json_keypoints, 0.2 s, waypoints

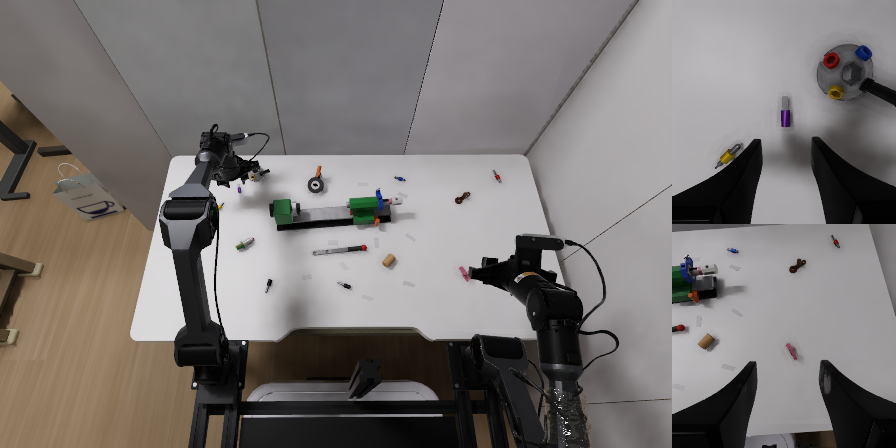R 170 -315 256, 64 -2 -77, -5 -100 -2, 50. L 500 329 69, 16 5 -99, 27 -96 0, 38. Camera -126 32 1012, 46 0 -89, 0 -100 0
{"right": {"points": [93.5, -313.2, 348.7, 171.4, -280.5, 256.6, 168.0, -350.1, 255.5]}, "left": {"points": [481.8, 322.8, 187.3, 508.4, 300.6, 68.7, 492.5, 356.6, 69.0]}}

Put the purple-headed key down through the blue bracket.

{"right": {"points": [93.5, -313.2, 348.7, 171.4, -280.6, 256.7, 168.1, -349.8, 255.5]}, "left": {"points": [481.3, 324.5, 171.8, 507.1, 307.6, 53.6, 494.3, 351.4, 53.3]}}
